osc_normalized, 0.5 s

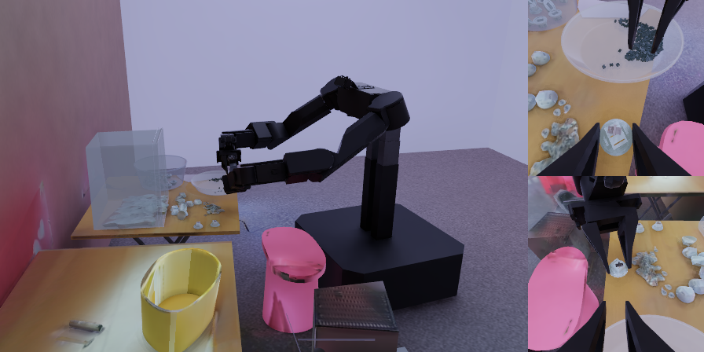R 564 -52 109, 19 85 -49, 97 -23 -2, 18. L 587 31 68, 4 -80 -60, -100 -5 0, 32. Camera 1066 1754 772, -32 -88 -34, -94 34 0

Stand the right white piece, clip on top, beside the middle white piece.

[-0.265, -0.331, 0.032, -0.041, 0.025, -0.426, 0.64, 0.100, 0.330, -0.033, -0.009, -0.003, 0.355, 0.47]
